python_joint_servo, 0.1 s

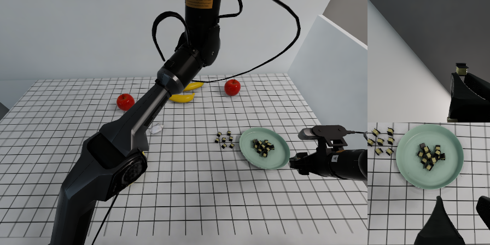R joints 1 59 -33 -1 41 1, 239 -294 136, 48 1 -88, 2 -100 0, 52. L joints -42 130 -145 0 -67 -11, 351 1 647, 2 -1 100, -79 -62 1, 12. Camera 28 33 583, 63 2 -78, 0 -100 -3
right.servo_j([0.012, 1.026, -0.582, -0.015, 0.717, 0.012])
right.gripper.move(0.052)
left.servo_j([-0.738, 2.274, -2.531, 0.003, -1.173, -0.190])
left.gripper.move(0.012)

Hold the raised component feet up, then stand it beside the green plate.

left.servo_j([-0.738, 2.260, -2.509, 0.004, -1.156, -0.190])
left.gripper.move(0.000)
